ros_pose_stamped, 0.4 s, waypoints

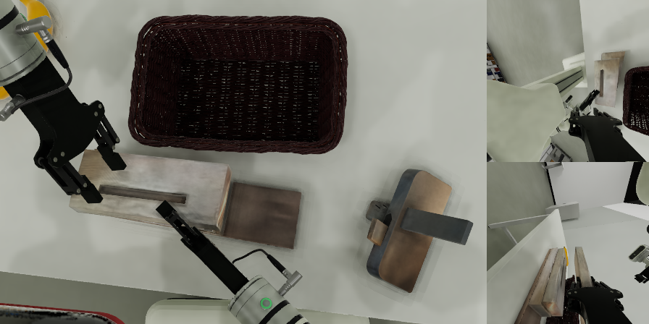R 216 19 135, 67 74 -10, 14 2 99, 28. L 239 47 303, -60 -29 -75, 80 -23 -55, 41. Camera 134 -200 850, 21 17 -96, 3 -98 -17
right_pose: {position: {x: 0.2161, y: 0.0195, z: 0.1347}, orientation: {x: 0.297, y: 0.681, z: 0.635, w: 0.211}}
right_gripper: {position: 0.0282}
left_pose: {position: {x: 0.2392, y: 0.0467, z: 0.3027}, orientation: {x: -0.705, y: -0.613, z: 0.343, w: 0.093}}
left_gripper: {position: 0.0415}

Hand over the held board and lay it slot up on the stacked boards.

right_pose: {position: {x: 0.2230, y: 0.0342, z: 0.1198}, orientation: {x: 0.360, y: 0.672, z: 0.624, w: 0.171}}
right_gripper: {position: 0.0000}
left_pose: {position: {x: 0.2393, y: 0.0466, z: 0.3027}, orientation: {x: -0.705, y: -0.613, z: 0.343, w: 0.093}}
left_gripper: {position: 0.0418}
